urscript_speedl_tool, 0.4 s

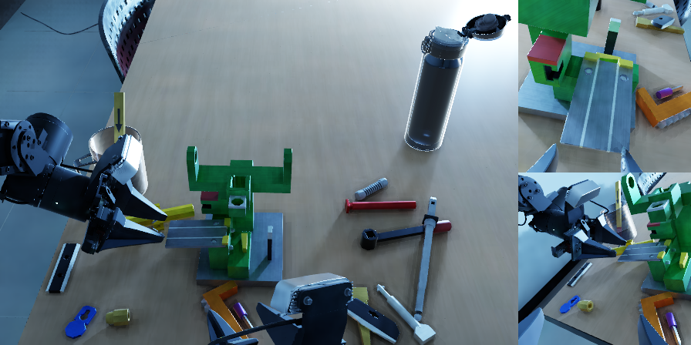R -17 462 311, -55 10 83, 77 45 46, 59. L -139 529 502, 88 47 0, 6 -11 -99, 40. Camera 600, 0 65 76, 100 0 0

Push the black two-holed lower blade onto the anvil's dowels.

speedl(in_tool([-0.087, -0.094, 0.034, -0.25, 0.10, 0.30]), a=5) # right
rq_move(76) # right
speedl(in_tool([-0.019, 0.001, -0.028, 0.19, -0.16, -0.29]), a=5) # left
rq_move(146) # left
